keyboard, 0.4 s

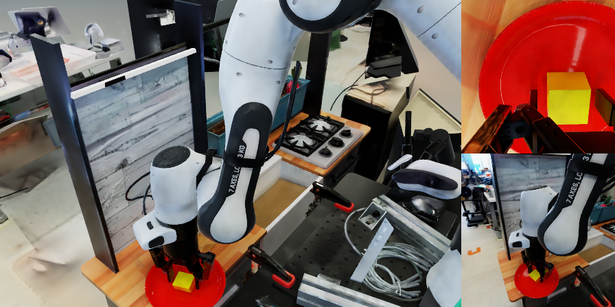R -105 730 568, 0 100 -1, 96 0 -27, 64. Camera 752, 0 56 83, 100 0 0

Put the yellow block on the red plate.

-
